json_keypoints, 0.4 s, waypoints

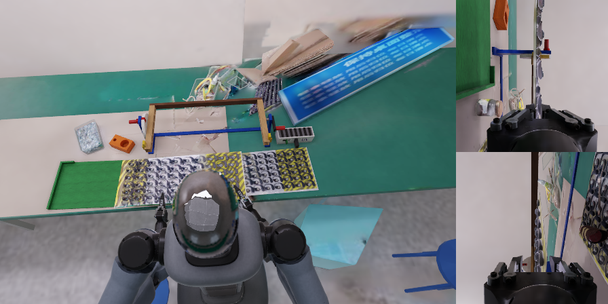R 268 -91 181, 88 47 -2, -3 1 -100, 43. L 262 232 173, 100 1 -4, 4 0 100, 9. Camera -116 -39 1245, 47 -3 -88, -6 -100 0
{"right": {"points": [162.0, -147.4, 182.9, 268.6, -91.0, 211.9, 267.0, -90.7, 149.2]}, "left": {"points": [141.9, 230.9, 177.1, 262.4, 231.9, 187.0, 261.3, 231.8, 158.0]}}

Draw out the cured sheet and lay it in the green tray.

{"right": {"points": [146.8, -171.3, 181.5, 253.6, -114.4, 209.5, 251.3, -114.6, 145.8]}, "left": {"points": [121.5, 371.4, 163.4, 241.7, 370.3, 170.6, 241.2, 370.4, 150.6]}}
